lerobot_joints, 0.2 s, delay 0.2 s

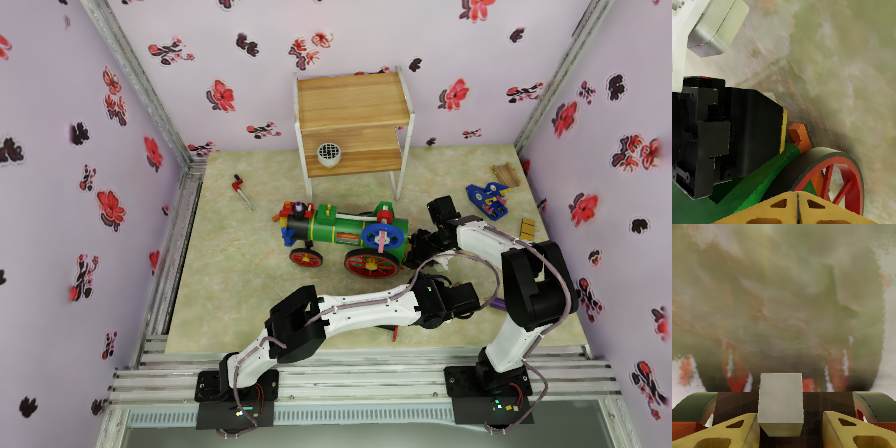R joints 15 101 59 -31 -30 119, 324 -135 45, 12 55 -83, -98 18 -2, 26. L joints -79 126 108 -57 -39 48, 211 -140 118, 66 -6 -75, -65 46 -61, 0. Camera -129 44 961, 53 1 -85, -1 -100 -2
{"right_j1.pos": 14.5, "right_j2.pos": 100.9, "right_j3.pos": 58.7, "right_j4.pos": -30.5, "right_j5.pos": -30.0, "right_j6.pos": 119.0, "right_grip.pos": 28, "left_j1.pos": -78.5, "left_j2.pos": 125.7, "left_j3.pos": 108.4, "left_j4.pos": -56.7, "left_j5.pos": -39.2, "left_j6.pos": 47.5, "left_grip.pos": 0}

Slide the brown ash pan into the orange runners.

{"right_j1.pos": 14.5, "right_j2.pos": 101.9, "right_j3.pos": 59.5, "right_j4.pos": -30.7, "right_j5.pos": -30.2, "right_j6.pos": 119.3, "right_grip.pos": 28, "left_j1.pos": -78.5, "left_j2.pos": 125.7, "left_j3.pos": 108.4, "left_j4.pos": -56.7, "left_j5.pos": -39.2, "left_j6.pos": 47.5, "left_grip.pos": 0}
